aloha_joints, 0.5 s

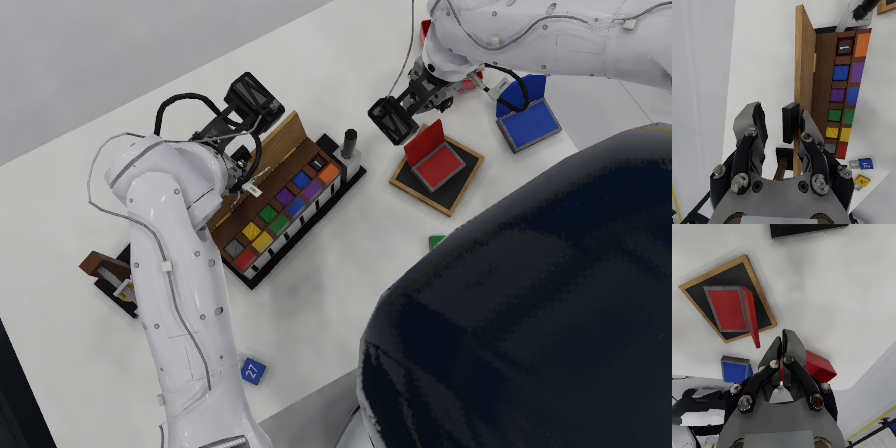R joints 13 -61 -29 -53 -50 -52 12, 499 -243 95, -2 17 -99, 99 11 0, 0. L joints 25 -87 -66 -68 75 -57 -71, 554 52 203, 30 -36 -89, -95 -23 -22, 43. Camera 260 71 1023, 16 -10 -98, -54 -84 0
[0.428, -1.511, -1.147, -1.194, 1.308, -0.997, -1.248, 0.40, 0.230, -1.060, -0.502, -0.932, -0.878, -0.906, 0.201, 0.00]

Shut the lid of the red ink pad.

[0.303, -1.435, -1.031, -1.084, 1.123, -0.964, -1.249, 0.39, 0.277, -1.084, -0.621, -0.931, -0.821, -0.872, 0.148, 0.00]
